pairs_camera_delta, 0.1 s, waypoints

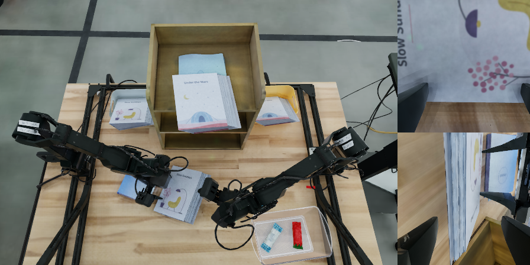R 25 209 912, -71 2 71, -61 -52 -60, 56. L -128 202 1002, 47 51 72, -35 85 -39, 80. Camera 1029, -1 -41 -91

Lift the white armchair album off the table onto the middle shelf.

R: position x=+0 y=-1 z=+0 rotation rx=-0.2 ry=+0.1 rz=+0.3 grip=-1 | L: position x=-3 y=+0 z=+4 rotation rx=+0.0 ry=-0.5 rz=+0.1
